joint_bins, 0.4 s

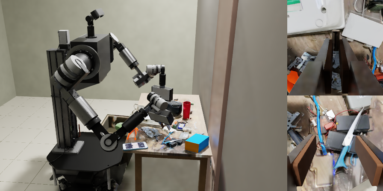R joints 135 -73 -119 -93 52 94 -21, 493 -185 127, 27 46 -84, 87 -49 0, 39. L joints -132 -106 156 -83 -34 112 -143, 454 61 141, 0 1 -100, 91 -40 0, 6. Camera 529 -1771 913, -10 93 -34, 99 11 0

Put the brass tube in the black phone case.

128 128 128 128 128 128 128 137 125 128 128 142 126 118 136 4
